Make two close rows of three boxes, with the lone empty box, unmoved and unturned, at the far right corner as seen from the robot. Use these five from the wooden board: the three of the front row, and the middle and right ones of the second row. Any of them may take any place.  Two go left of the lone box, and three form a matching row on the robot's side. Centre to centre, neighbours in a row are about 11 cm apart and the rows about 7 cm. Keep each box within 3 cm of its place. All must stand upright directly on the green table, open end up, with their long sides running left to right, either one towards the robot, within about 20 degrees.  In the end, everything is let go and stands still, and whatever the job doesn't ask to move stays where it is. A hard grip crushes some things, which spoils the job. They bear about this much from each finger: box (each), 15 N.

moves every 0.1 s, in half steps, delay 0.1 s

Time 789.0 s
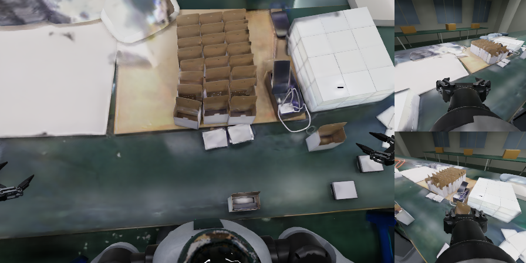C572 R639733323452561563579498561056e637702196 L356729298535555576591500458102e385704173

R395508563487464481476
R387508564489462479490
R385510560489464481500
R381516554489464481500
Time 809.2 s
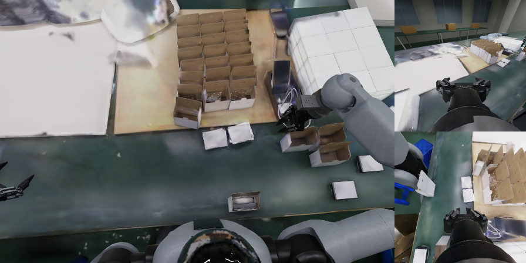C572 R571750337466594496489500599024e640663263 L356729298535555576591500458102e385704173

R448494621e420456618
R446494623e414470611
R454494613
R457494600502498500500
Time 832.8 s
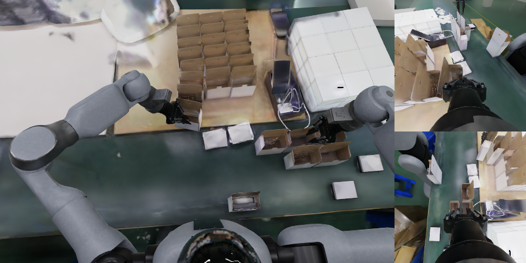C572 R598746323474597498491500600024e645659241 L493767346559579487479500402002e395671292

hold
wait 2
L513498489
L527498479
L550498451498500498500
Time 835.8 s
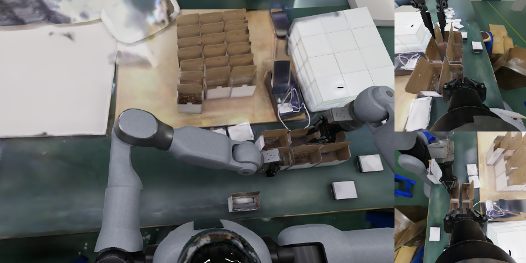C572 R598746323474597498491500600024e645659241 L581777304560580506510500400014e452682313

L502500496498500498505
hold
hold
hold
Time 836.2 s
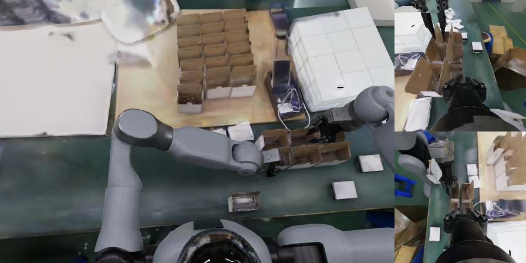C572 R598746323474597498491500600024e645659241 L581777304561579505510499400025e451682313

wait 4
L492482498504500502500
L484464499508500502500
L474434499514502501500e490412497
L464418496516502501500e484390491
L456414496522502503500
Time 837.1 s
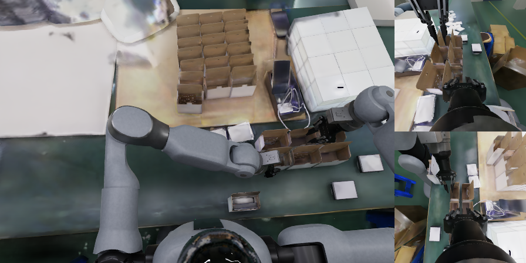C572 R598746323474597498491500600024e645659241 L577767304560579510510505401025e449673313

L450420493522502503500
L449428489532504504500
L447438491540502504500e499406472
L455454482534504504500e509412472
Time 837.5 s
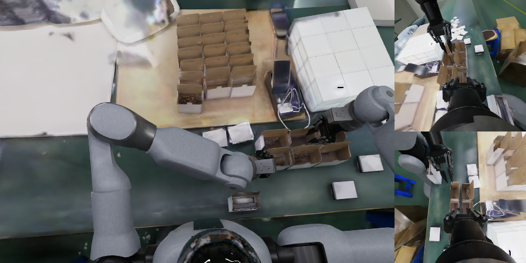C572 R598746323474597498491500600024e645659241 L567749304559575530511529405025e444655309

L457468488528504507500
L476486493514502503500
L492498492
hold
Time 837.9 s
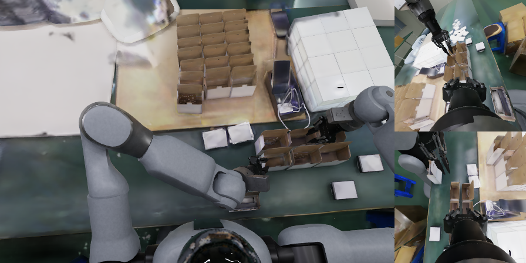C572 R598746323474597498491500600024e645659241 L561745302558573537508540409025e445646306

hold
L498500504
L498500504
hold
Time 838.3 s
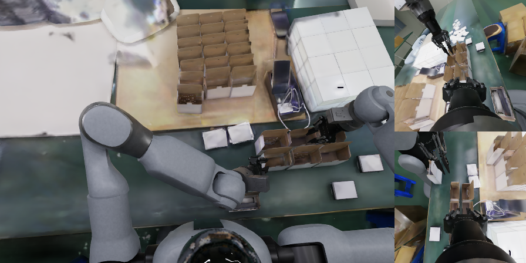C572 R598746323474597498491500600024e645659241 L561745302558573537508540409025e444646306

hold
hold
hold
hold
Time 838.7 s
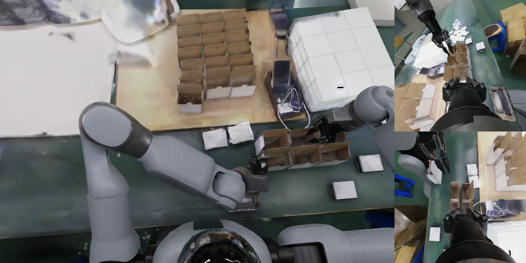C572 R598746323474597498491500600024e645659241 L561745302557573537508541409025e444646306

hold
hold
hold
hold
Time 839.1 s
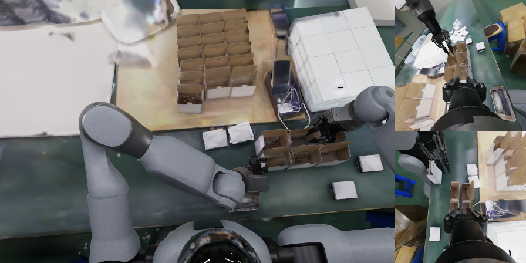C572 R598746323474597498491500600024e645659241 L561745302557573538508541409025e444646306

done
